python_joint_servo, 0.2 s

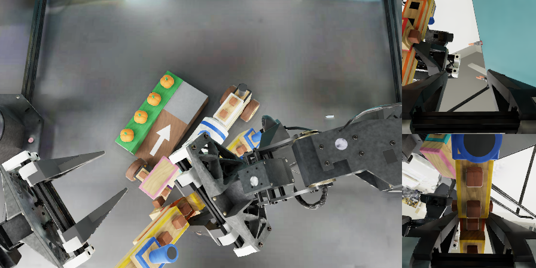R joints 16 1 4 1 39 151, -151 24 288, -21 69 -70, -75 -57 -33, 31. L joints -53 -8 33 86 86 78, -114 121 332, 57 -82 -9, 81 54 22, 50. Camera -167 -22 774, 25 5 -97, 3 -100 -4
right.servo_j([0.279, 0.012, 0.074, 0.015, 0.681, 2.644])
right.gripper.move(0.031)
left.servo_j([-0.933, -0.145, 0.576, 1.509, 1.494, 1.357])
left.gripper.move(0.050)

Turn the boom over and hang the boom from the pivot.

right.servo_j([0.185, -0.056, 0.087, 0.011, 0.553, 2.545])
right.gripper.move(0.000)
left.servo_j([-0.921, -0.090, 0.598, 1.754, 1.475, 1.523])
